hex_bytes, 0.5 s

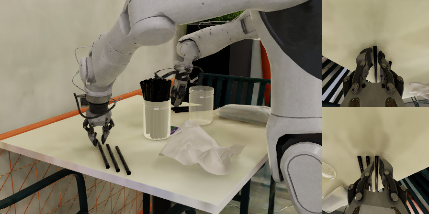R 65 426 1602, -20 98 -5, -27 0 96, 14. L -197 427 1153, -6 98 20, 96 0 27, 14. Camera 447, 0 26 96, 100 0 0

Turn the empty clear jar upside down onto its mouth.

84A7B84599D2959A03D6097B8BB3BA7C78248C7D68
